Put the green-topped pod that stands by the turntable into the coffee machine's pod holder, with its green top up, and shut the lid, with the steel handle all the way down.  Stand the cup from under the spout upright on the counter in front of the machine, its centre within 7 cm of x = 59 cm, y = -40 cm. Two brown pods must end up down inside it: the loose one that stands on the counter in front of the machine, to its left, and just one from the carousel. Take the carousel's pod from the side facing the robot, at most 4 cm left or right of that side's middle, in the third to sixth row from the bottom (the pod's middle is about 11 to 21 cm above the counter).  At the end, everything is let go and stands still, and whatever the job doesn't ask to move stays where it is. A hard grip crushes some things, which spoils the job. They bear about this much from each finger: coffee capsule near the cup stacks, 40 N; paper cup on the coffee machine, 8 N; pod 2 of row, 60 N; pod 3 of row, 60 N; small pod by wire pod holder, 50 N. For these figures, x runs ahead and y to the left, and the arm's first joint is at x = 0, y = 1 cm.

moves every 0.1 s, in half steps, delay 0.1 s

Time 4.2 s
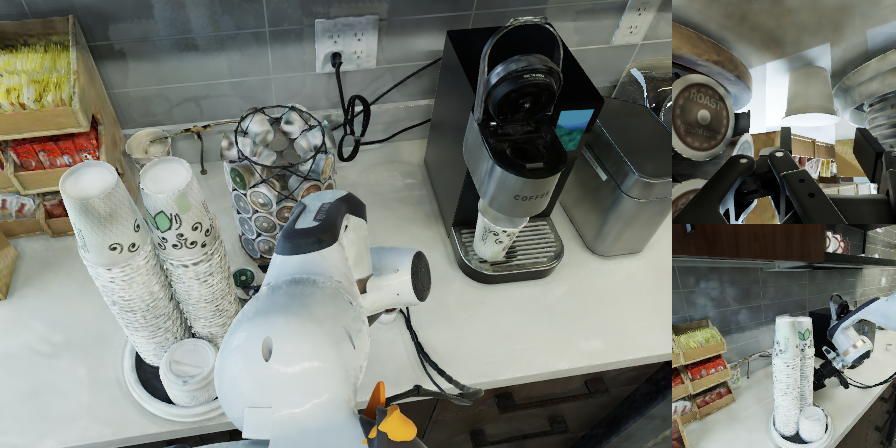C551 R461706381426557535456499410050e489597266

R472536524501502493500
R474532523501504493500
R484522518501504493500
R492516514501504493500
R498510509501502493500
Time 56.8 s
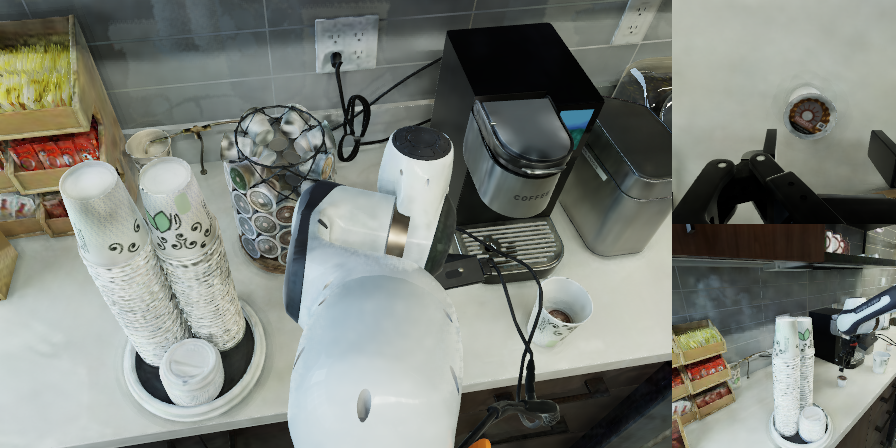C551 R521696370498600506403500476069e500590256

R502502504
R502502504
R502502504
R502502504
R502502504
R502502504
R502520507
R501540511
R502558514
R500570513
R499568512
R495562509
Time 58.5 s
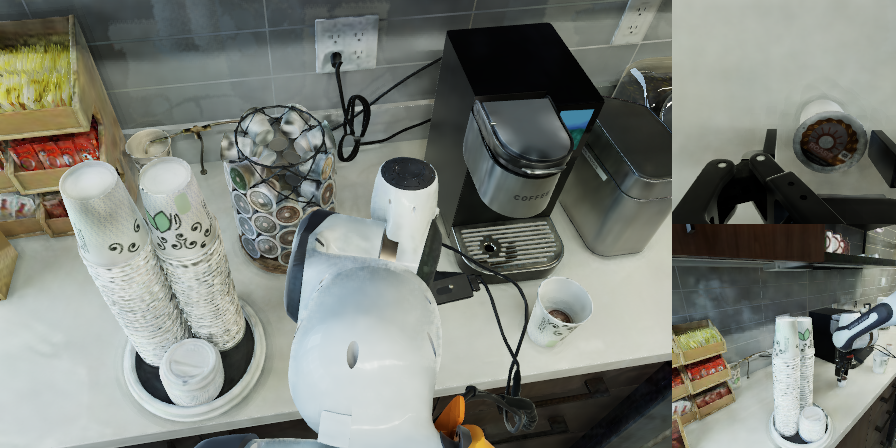C551 R522712373502600505403503475069e499595264

R493500499502500507500
R493500499502500507500
R493500499502500507500
R494500498502500507500
R497500498
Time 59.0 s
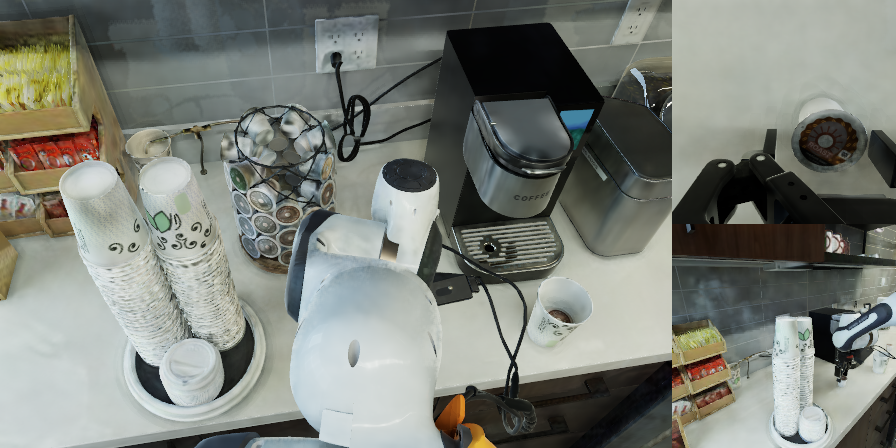C551 R521713373500600506403502476069e499595264

R498500496
R498498496
R497498498
R497496498
R500496497
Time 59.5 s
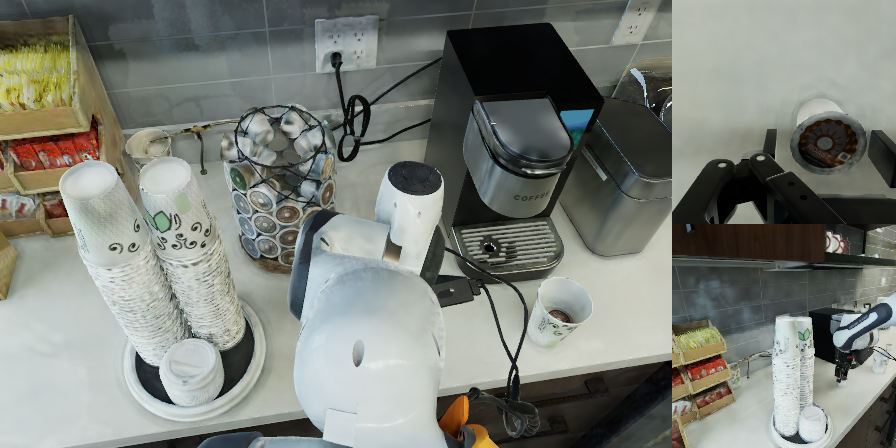C551 R521713373498600507403500476069e500595264

R500496497
hold
hold
hold
hold
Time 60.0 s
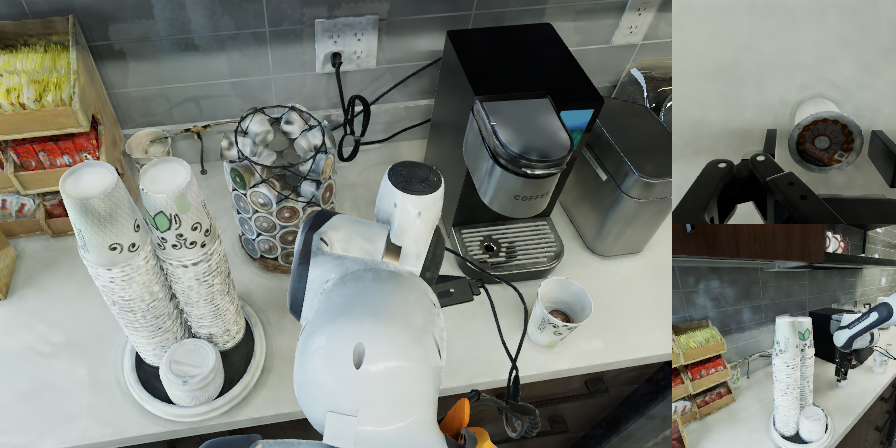C551 R521713373498600507403500476069e500595264

hold
R502500501498500499460
R502500501498500499460
R502500501498500499460
R502500501498500499469
R502500501498500499478
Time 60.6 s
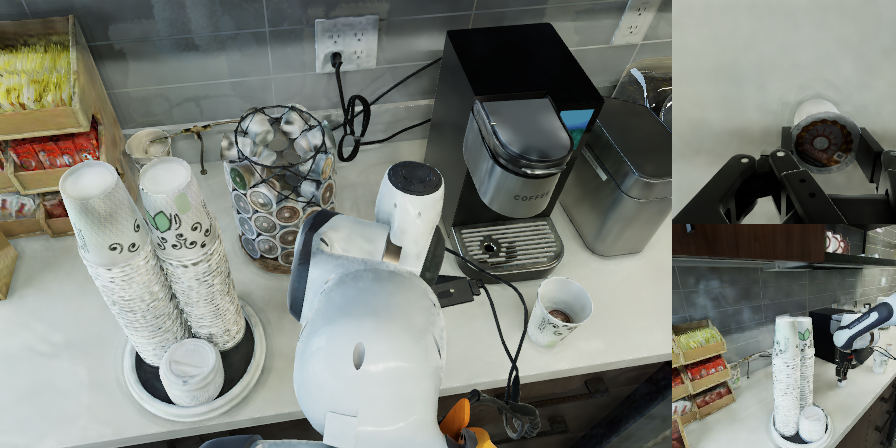C551 R521713373498600507403500476046e500595264

R502500501498500499482
R502500501498500499482
R502500501498500499482
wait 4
R500478500
R502454501
R512418497
R525388491
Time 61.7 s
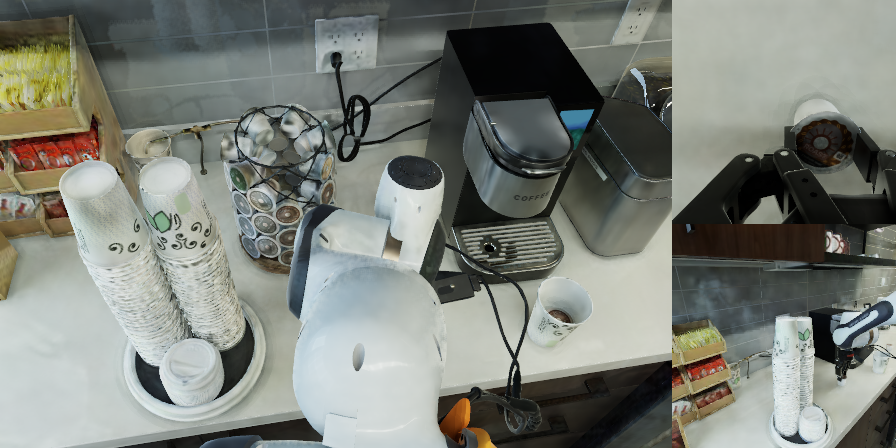C551 R521710373498600506403500475044e500594263

R567380476501498498490
R601384464503496500490
R632398453502492501490
R646408449502490501490
R649416451502490501490
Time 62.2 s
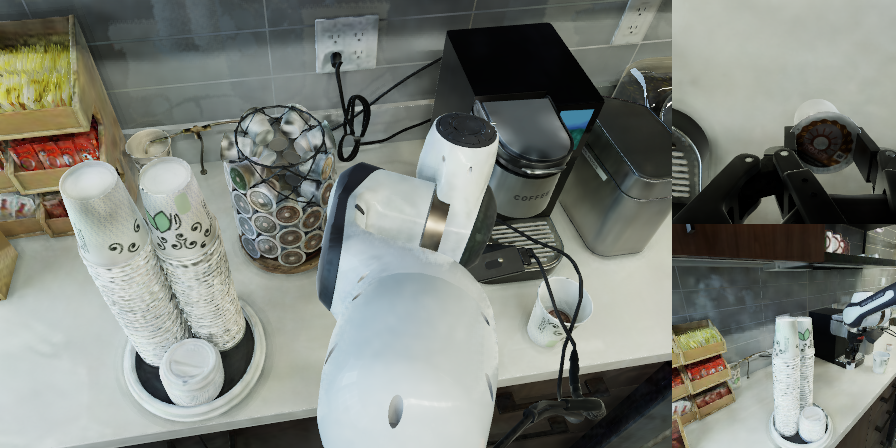C551 R536689370498600507404500473044e503590256

R646420456502490501490
R647438467500488503490
R651454478499488502490
R649482494499488502490
R647510513496488502490
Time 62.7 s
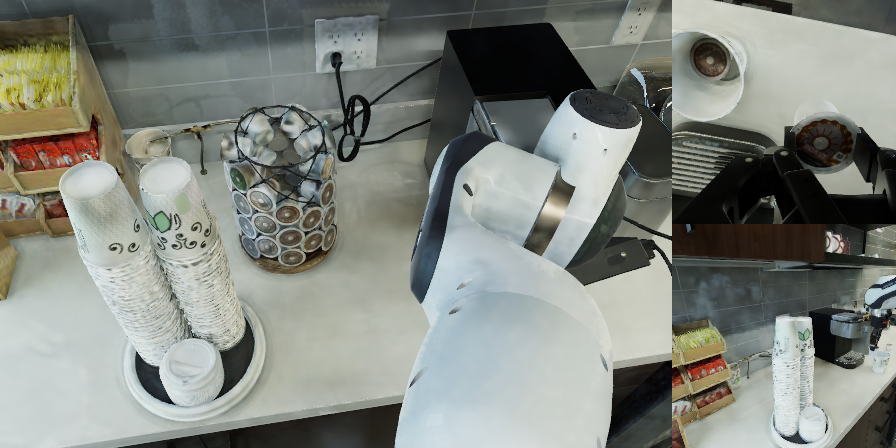C551 R566675360499600506405501468044e510589253

R627528525496490502490
R611536536496490502490
R583532537498492503490
R563524533499494502490
R536514528
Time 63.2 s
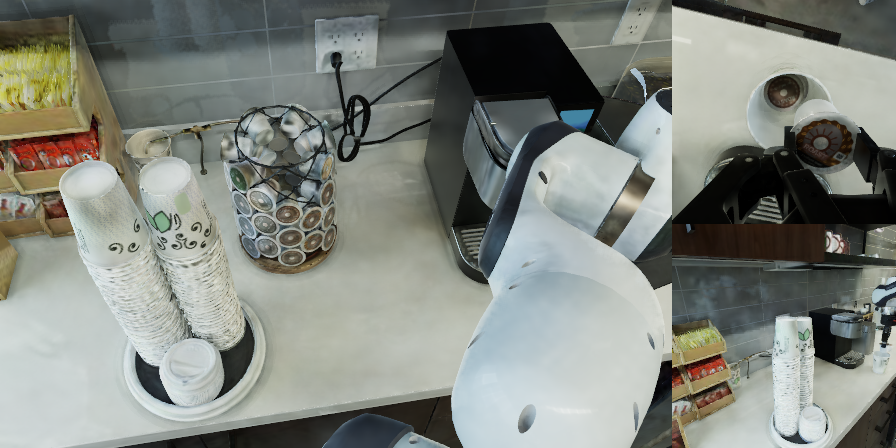C551 R588678360500600502407501464044e518597261

R520506523
R508502519504498505490
R503502515504498505490
R503502512504498505490
R504504511504498505490
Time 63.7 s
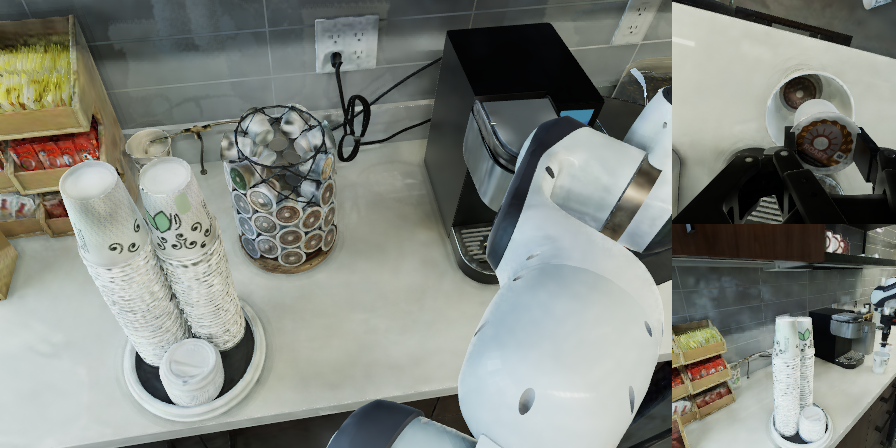C551 R591679362501600501407501463044e520600265

R504506508
R504506505
R500504503
hold
hold
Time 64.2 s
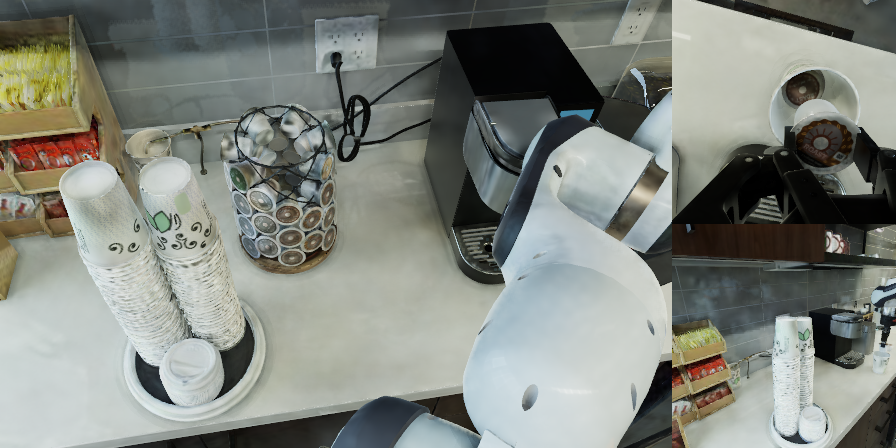C551 R591680363499600503407500462044e521601266

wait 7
R498520499
R497542500
R497558500
R500568503
R504566505
R504558505
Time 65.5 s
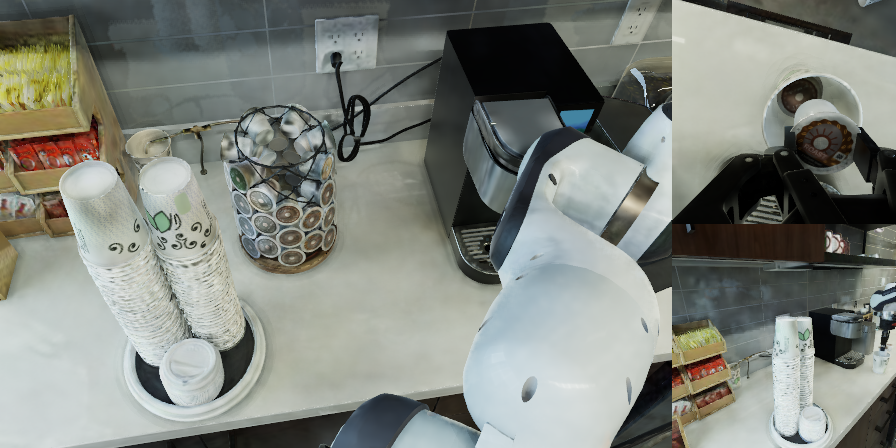C551 R591686363497600501407498462044e521602267

R502540507505500496490
R502522507505500496490
R502510507505500496490
R502506507505500496490
R502506507505500496514
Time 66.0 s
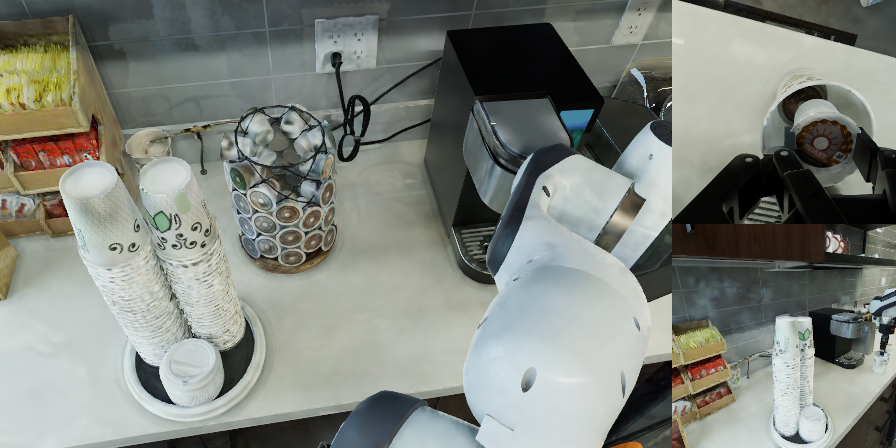C551 R591692363498600501407498462044e521603268

R502506504504500498512
R500506503504500498512
R500502500503500500505
hold
R497496498
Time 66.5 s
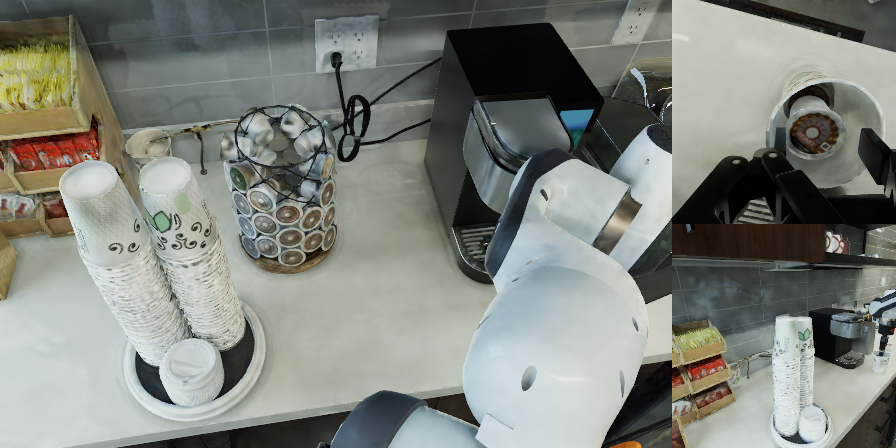C551 R592693364499600502407500462056e521603268

R497496498
R497496498
hold
hold
hold
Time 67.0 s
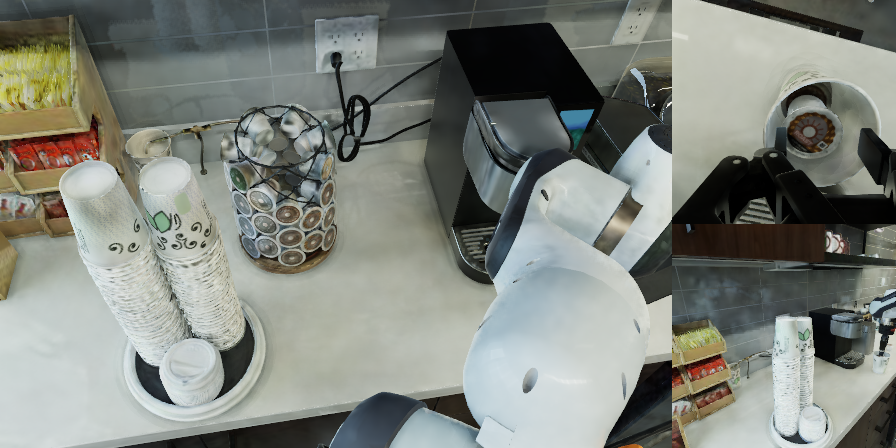C551 R591692363499600503407500462056e521603267

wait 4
R502488501
R502476501
R502450501
R502428501
R501408498
R501394496
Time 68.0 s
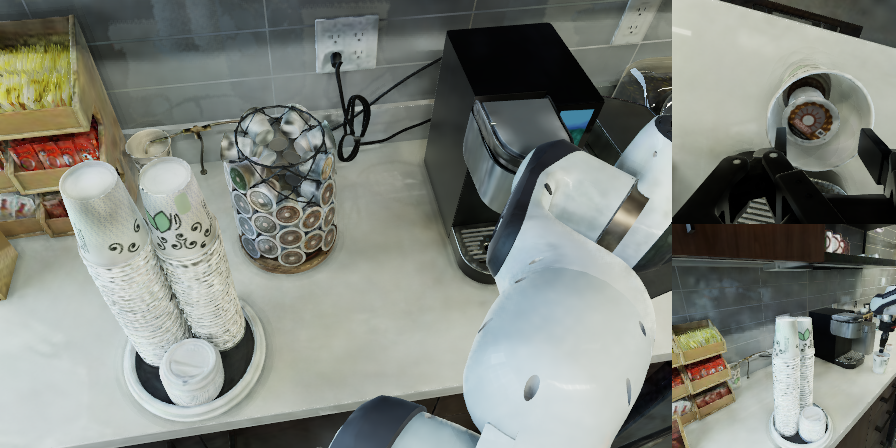C551 R591687364499600505408501462056e521601266

R503398487
R505406481494502501500
R501416453502510501533
R494422427509516505533
R484432407512522507531
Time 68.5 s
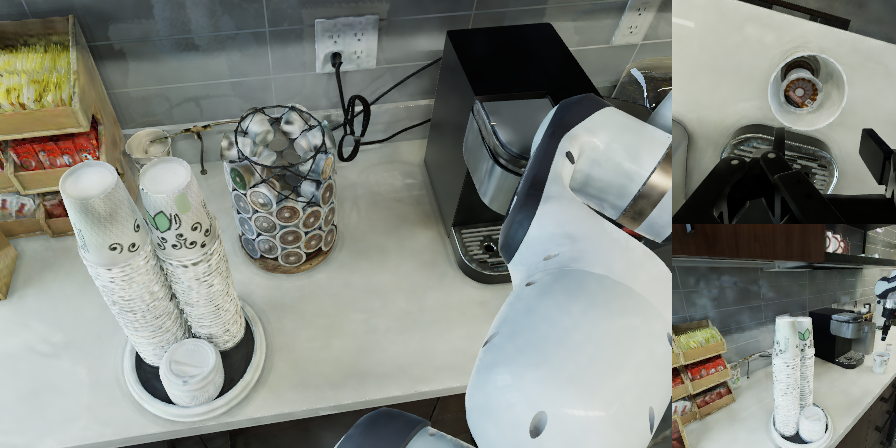C551 R590669363498600508407501462062e520597261

R477442396518526509522
R473458411518524509513
R472472425515520507505
R478490450509514505500
R485500473505510504500
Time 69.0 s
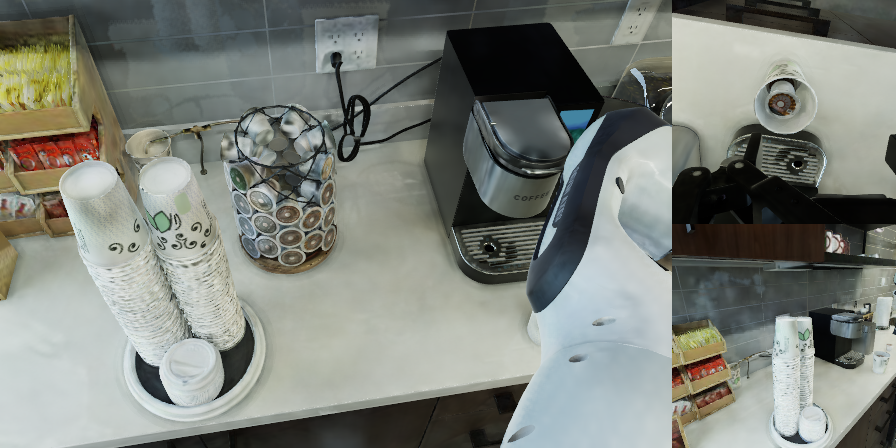C551 R588658349495598519404501471088e515587245

R493506489500508503500
R500506497499508502500
R502504501500508500500
R503502502500508500500
hold
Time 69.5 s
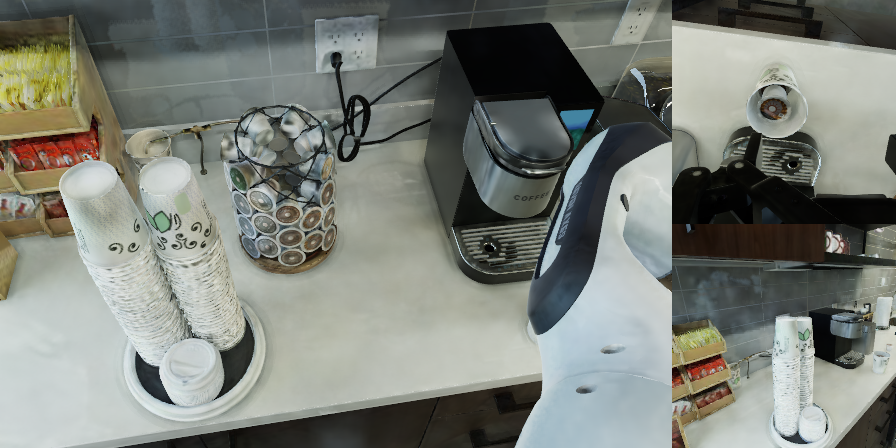C551 R586659346494598520404500474088e513585241

hold
hold
R504498498
hold
hold
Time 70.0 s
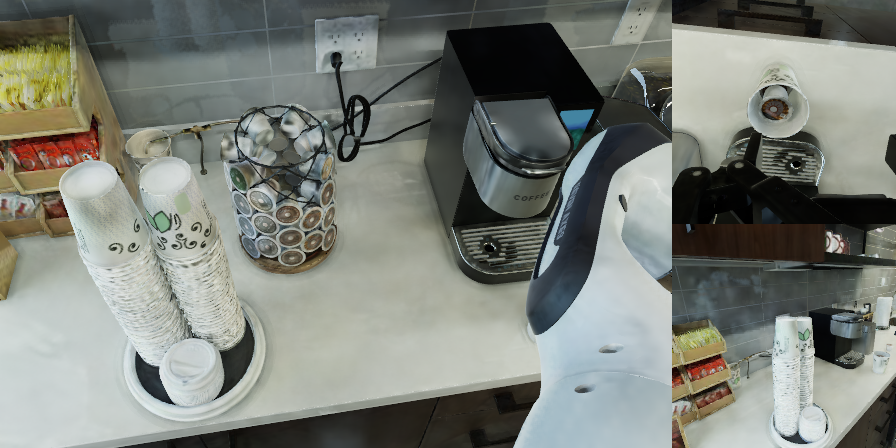C551 R587659346495598520403500476088e513585241

hold
hold
hold
hold
hold
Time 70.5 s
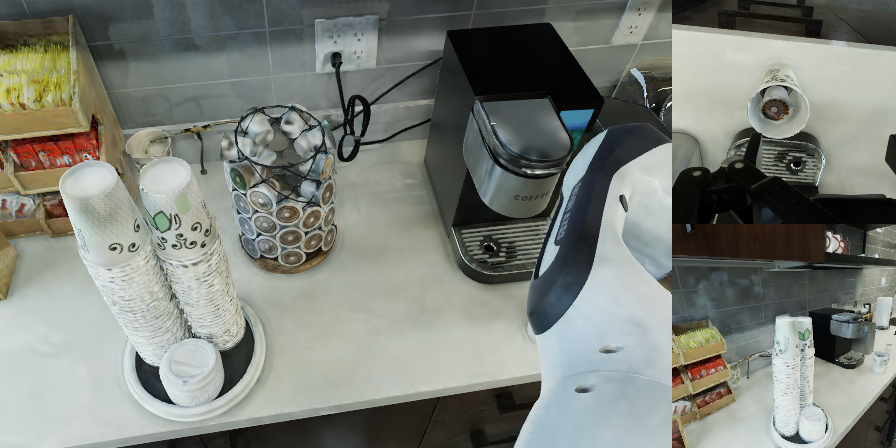C551 R587659346495598520403500476088e513585241

hold
hold
hold
hold
hold
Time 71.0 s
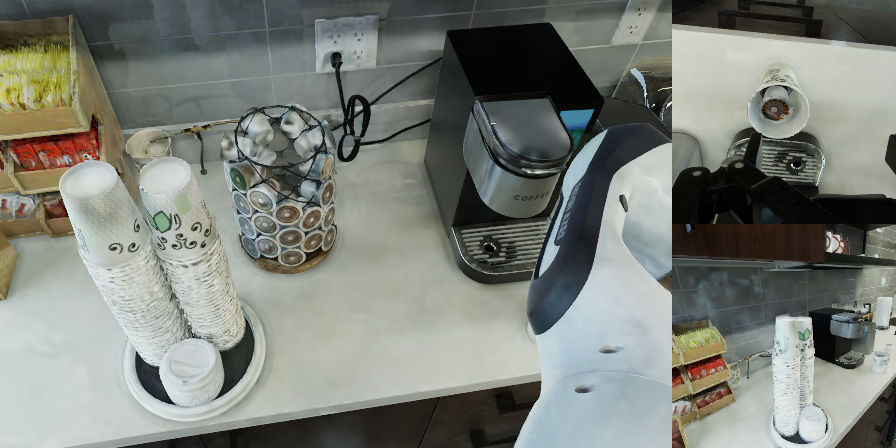C551 R587659346495598520403500476088e513585241

hold
hold
hold
hold
hold
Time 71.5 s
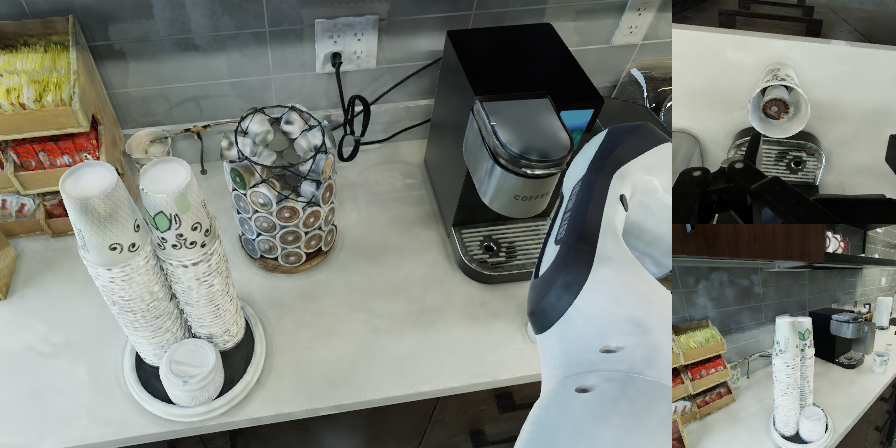C551 R587659346495598520403500476088e513585241

done
